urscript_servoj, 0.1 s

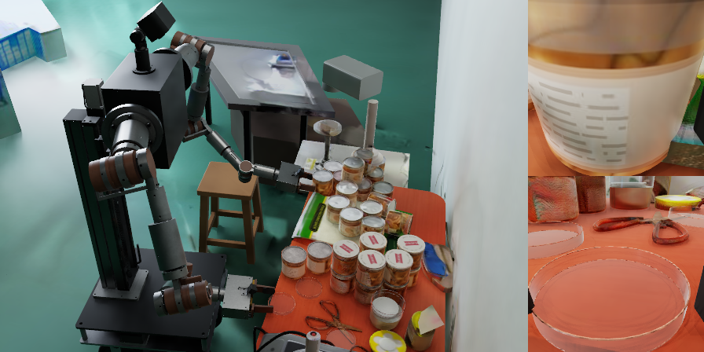R joints -77 60 1 -88 -71 89 123, 389 -356 25, 100 3 -7, 3 -100 0, 71. L joints -73 -89 115 -83 111 37 -116, 506 285 40, 98 -6 -17, -6 -100 0, 72. Camera 493 -1562 1330, -8 82 -56, 99 10 0
servoj([-1.3474, 1.0462, 0.0166, -1.5359, -1.2369, 1.5572, 2.1384]) # right
rq_move(2) # right
servoj([-1.2821, -1.5604, 2.0145, -1.4515, 1.9347, 0.6386, -2.0216]) # left
rq_move(0) # left

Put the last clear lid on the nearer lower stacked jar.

servoj([-1.3461, 1.0460, 0.0152, -1.5326, -1.2402, 1.5539, 2.1444]) # right
rq_move(1) # right
servoj([-1.2801, -1.5648, 2.0103, -1.4580, 1.9241, 0.6306, -2.0007]) # left
rq_move(51) # left
